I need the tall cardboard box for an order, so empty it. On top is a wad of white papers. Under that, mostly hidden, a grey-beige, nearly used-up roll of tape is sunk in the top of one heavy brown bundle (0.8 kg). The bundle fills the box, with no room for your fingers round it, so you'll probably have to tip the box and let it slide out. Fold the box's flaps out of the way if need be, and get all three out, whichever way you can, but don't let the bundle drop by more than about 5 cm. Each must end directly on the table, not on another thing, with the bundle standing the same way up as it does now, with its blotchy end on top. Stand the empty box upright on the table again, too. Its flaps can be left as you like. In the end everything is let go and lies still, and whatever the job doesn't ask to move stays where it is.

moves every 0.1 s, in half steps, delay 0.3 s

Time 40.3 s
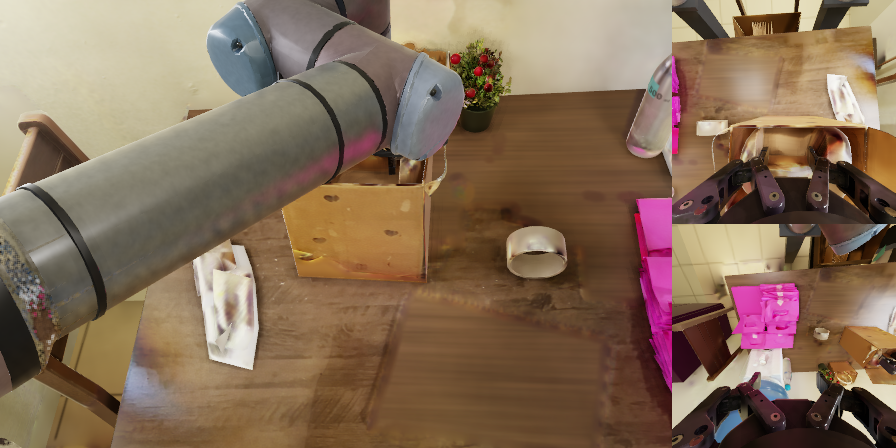C554 R601602337503588548400498508087 L491658381500600500401500512068

L502500500500500500512
L502500500500500500512
L502500500500500500512
L500498500500500500511
L500498500500500500511
L500498500500500500511
L500488500500500500511
L500476500500500500511
L500464500500500500511
L500454500500500500511
L500446500500500498511
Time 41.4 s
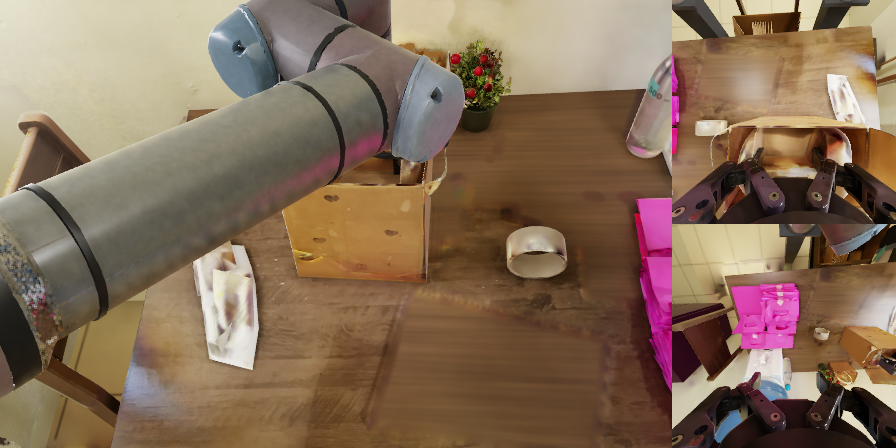C554 R601602337503588548400498508087 L491659381500600500401500511076

L500444500500500498511
L500444500500500498511
L498444500502500500511
L498444502502500500511
L498444502502500500511
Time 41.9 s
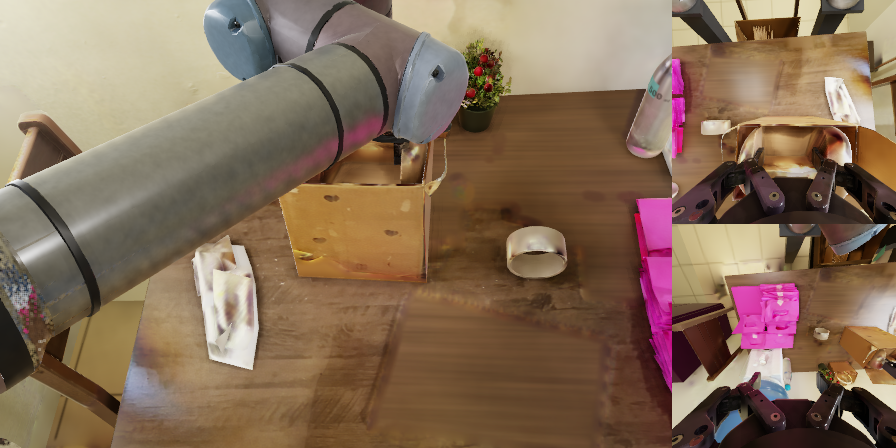C554 R601602337503588548400498508087 L491653381500600499401500512076

L498444502502500500511
L498444500502500500511
L498444500500500500511
L498442500500500500511
L498442500500500500511
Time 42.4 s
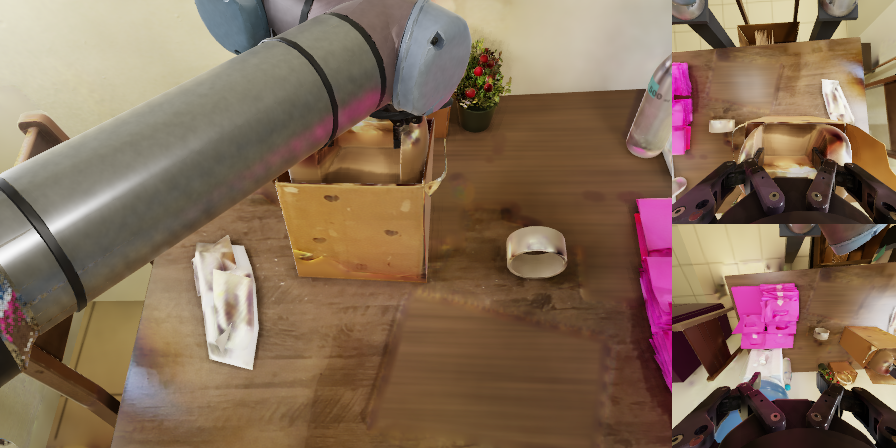C554 R601602337503588548400498508087 L491646381500600500401500512076

L498444500502500498511
L498444500502500498511
L498444500502500498511
L498444500502500500511
L498444500500500500511
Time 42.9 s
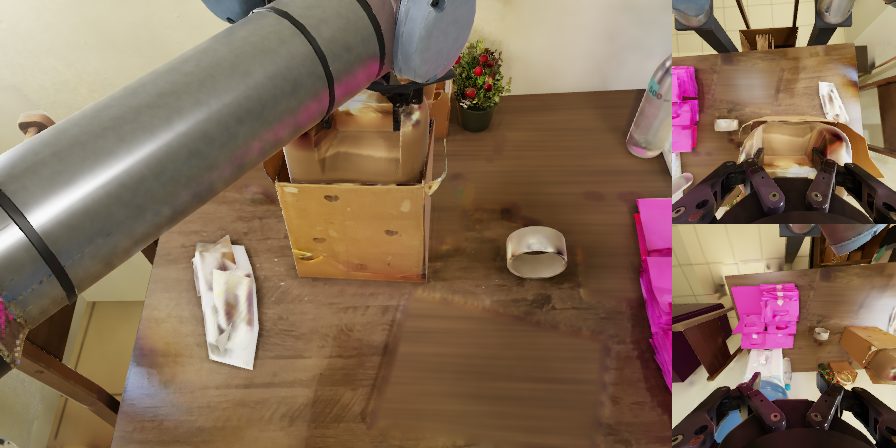C554 R601602337503588548400498508087 L491638381499600499401499512076

L498444500500500500511
L498444500500500500511
L498444498500500500511
L498446498502500500511
L498446498502500500511
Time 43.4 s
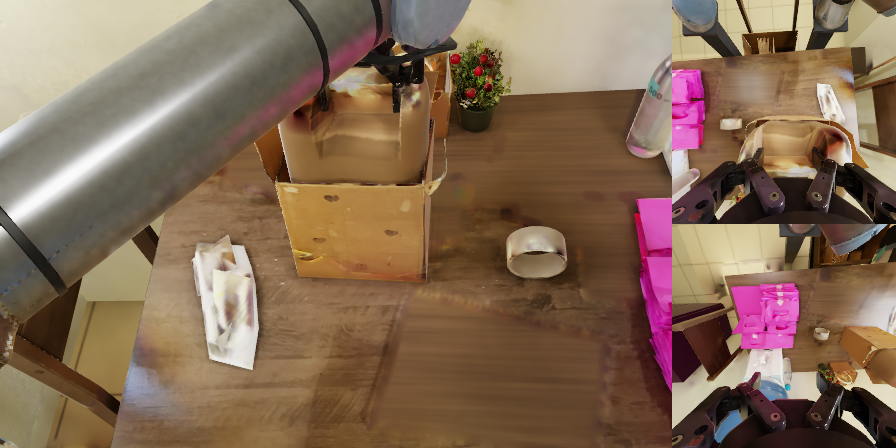C554 R601602337503588548400498508087 L491631381500600500401500512076

L498446500502500500511
L498444500502500500511
L498444500502500500511
L498444500500500500511
L498444500500500500511
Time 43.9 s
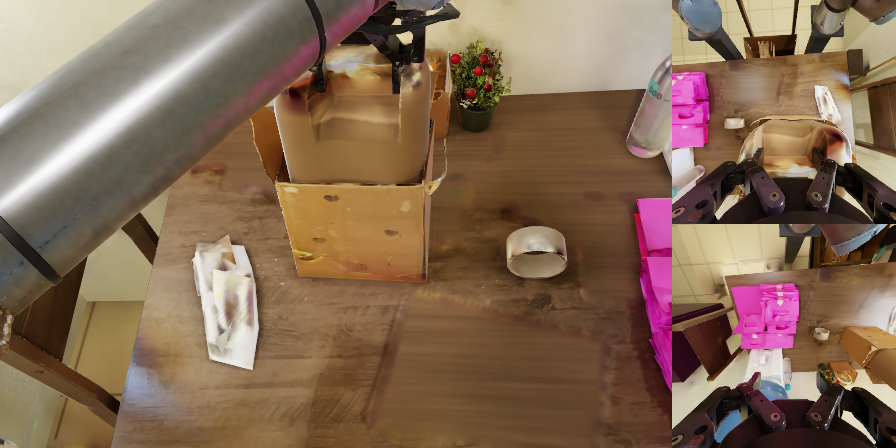C554 R601602337503588548400498508087 L491624381499600500401500512076

L498446500500500500511
L498450500500500500511
L498460500500500498511
L498472500500500498511
L498484500500500498511
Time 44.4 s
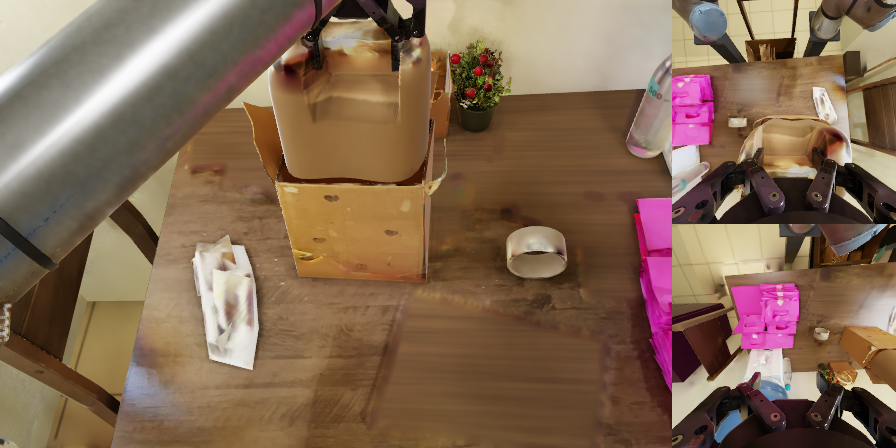C554 R601602337503588548400498508087 L491616381499600500401499512076

L498490500500500500511
L498494500500500500511
L498496500500500500511
L498498500500500500511
L498500500500500500511
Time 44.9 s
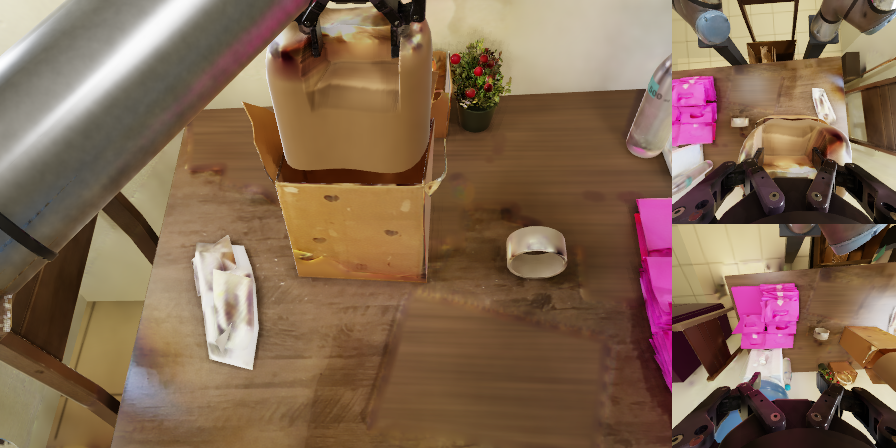C554 R601602337503588548400498508087 L491612381500600500401500512076

L498500500500500500511
L500502500500500500511
L500502500500500500510
L504498477502500500510
L508488421502500500510
L510480352502500500510
L502476296502498500511
L491484274502498500511
L484492302502498500511
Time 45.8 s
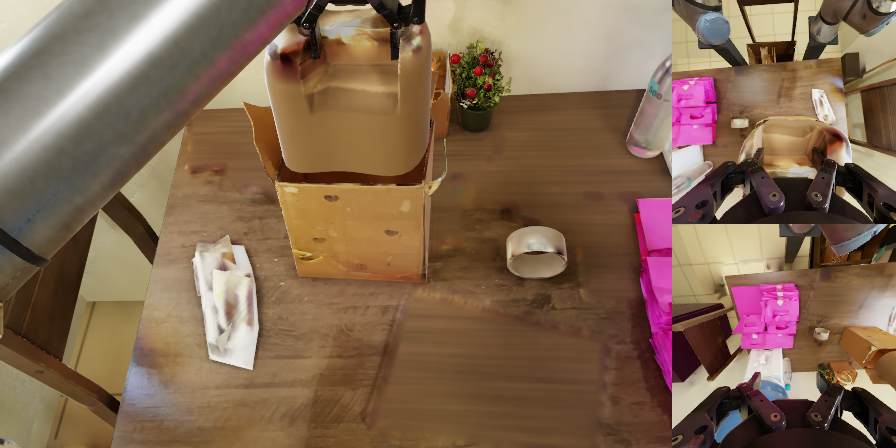C554 R601602337503588548400498508087 L491611378500600500401500512076

L484498359502500500511
L486502413502500500511
L492502455500500500511
L496502478500500500511
L498500490500500500511
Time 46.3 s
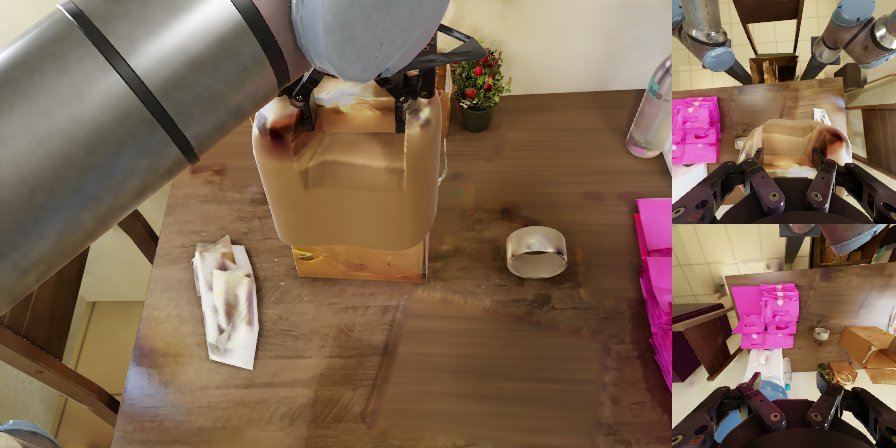C554 R601602337503588548400498508087 L491609349500600501401500511076

L499500494500500500511
L499500496500500500511
L500500498500500500511
L500500500500500500511
L500500500500500500511
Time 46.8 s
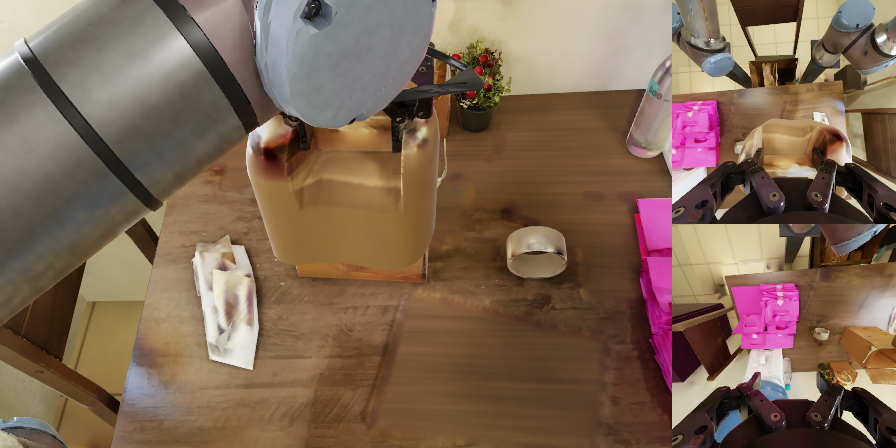C554 R601602337503588548400498508087 L490609345500600501401500511076

L500500502500500500511
L503514504500500500510
L512550508500500500511
L522606510502500500510
L528668511502500500510
L527722505502500500511
L516760497504498499511
L509710492502498500511
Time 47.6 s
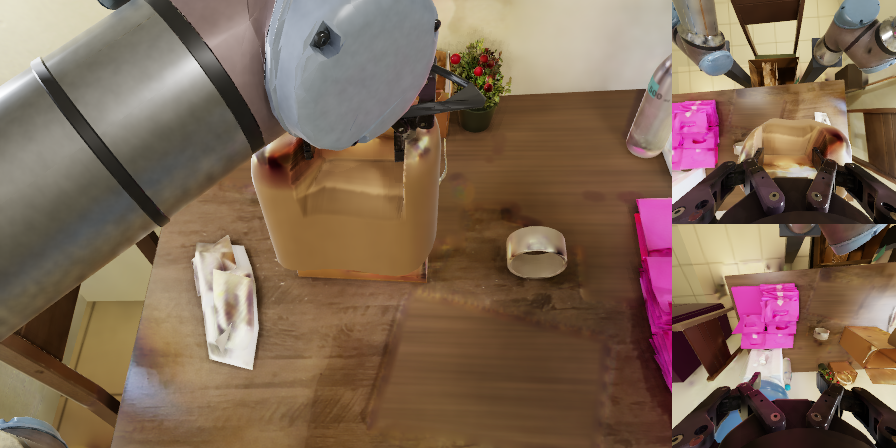C554 R601602337503588548400498508087 L491614346500600501401500511076

L493714483502498500511
L481704473502500500511
L472692469502500500511
L472656470502500500511
L478608478502500500511
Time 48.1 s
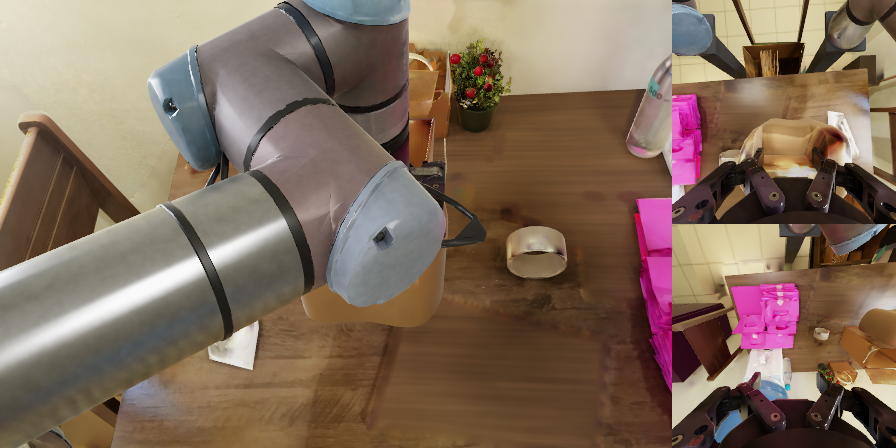C554 R601602337503588548400498508087 L493647345501600502401500511076

L485564486502500500511
L493534493500500502511
L496518499500500502511
L498508500500500502511
L500506500500500500511
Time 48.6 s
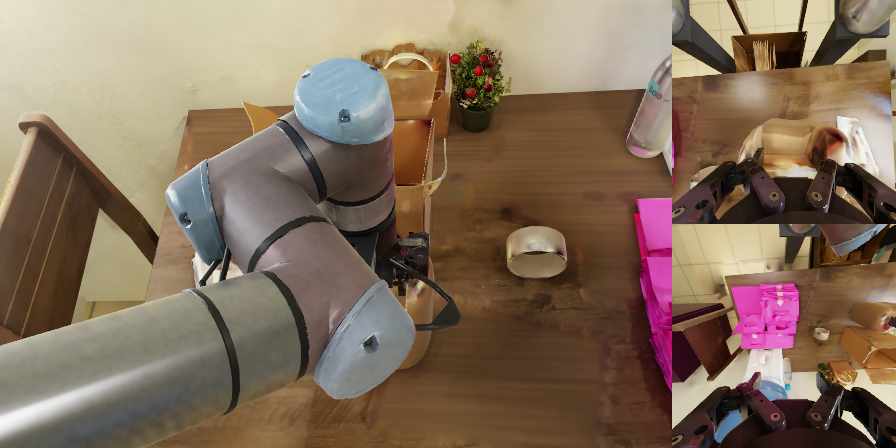C554 R601602337503588548400498508087 L490668341501600503401501511076

L500502500500500500511
L500502500500500500511
L500500500500500500511
L500508500500500500511
L502514502500500500511
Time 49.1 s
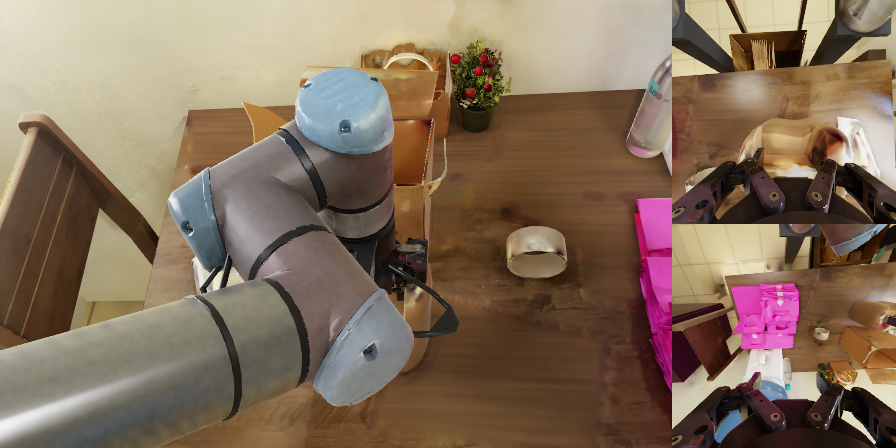C554 R601602337503588548400498508087 L490669341500600503401500511076

L502520502500500500511
L502522500500500500511
L500516500500500500511
L500510500500500500511
L500506500500500500494
L500502500500500500494
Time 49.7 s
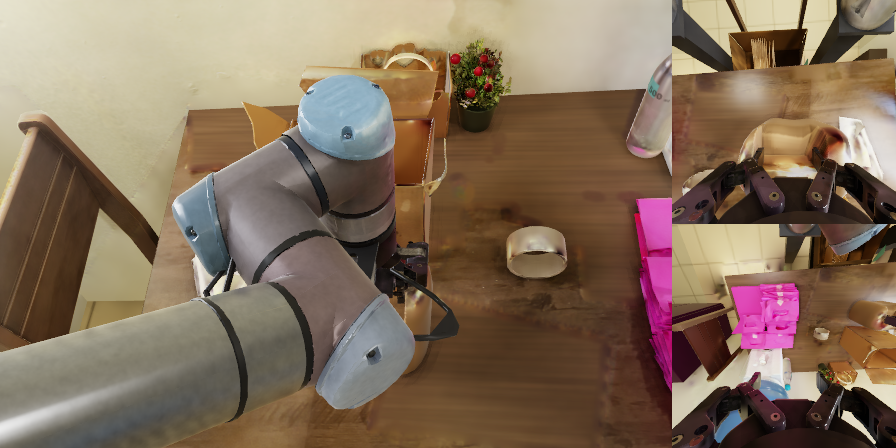C554 R601602337503588548400498508087 L490672341500600503401500511076

L500500500500500500494
hold
hold
hold
hold
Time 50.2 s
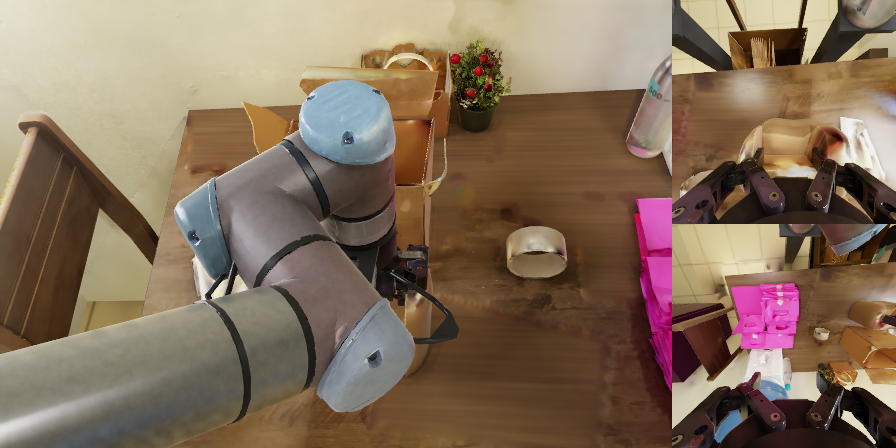C554 R601602337503588548400498508087 L490673341500600503401500511073

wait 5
L500488500
L500476500
L500472500
L500464502
L502460502
L502456502
L502452502
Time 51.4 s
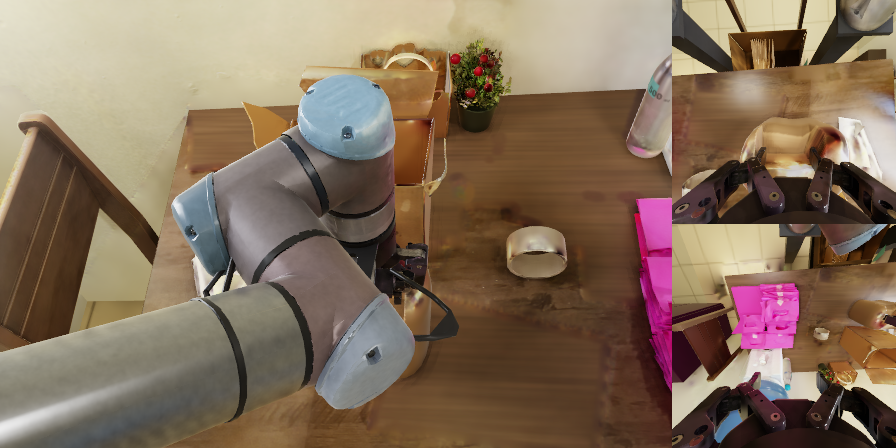C554 R601602337503588548400498508087 L490671341500600503401500511070

L500454502
L500454500500500500517
L500454500500500500517
L500452500500500500517
L500452500500500500517
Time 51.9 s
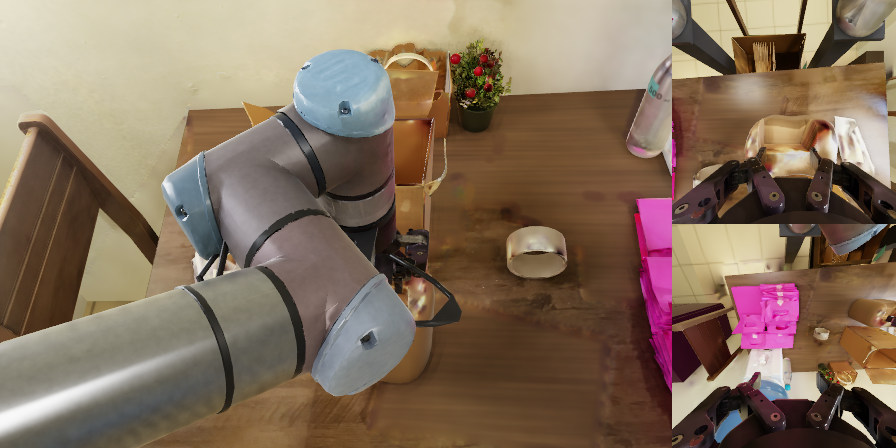C554 R601602337503588548400498508087 L490664341500600503401500511070

L500452500500500500510
L500452500
L500450500
L500454500
L500466502
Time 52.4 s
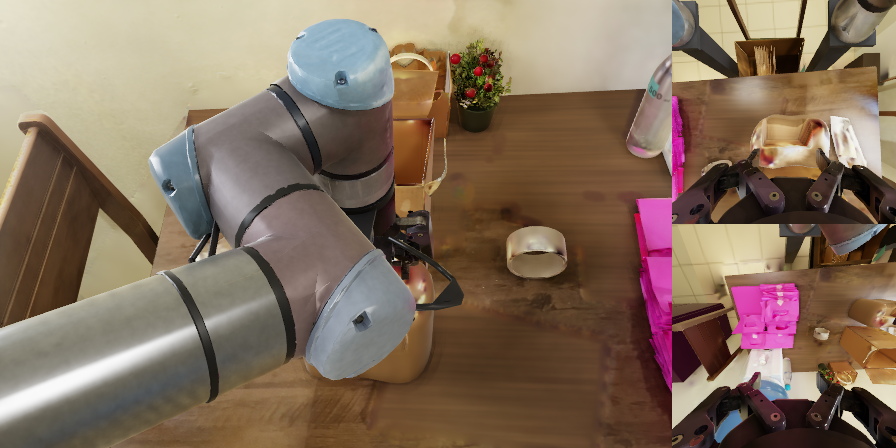C554 R601602337503588548400498508087 L490657341500600503401500511087

L500478502
L500488502
L500494500
hold
hold
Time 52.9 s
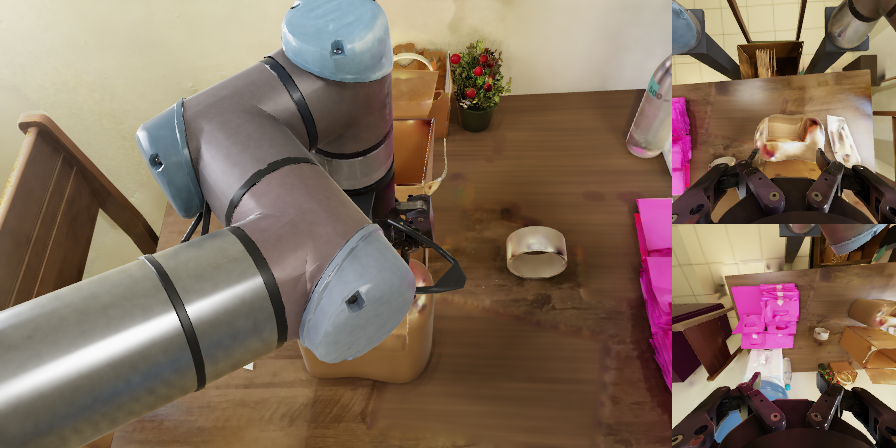C554 R601602337503588548400498508087 L490651341500600503401500511087

hold
hold
hold
hold
hold
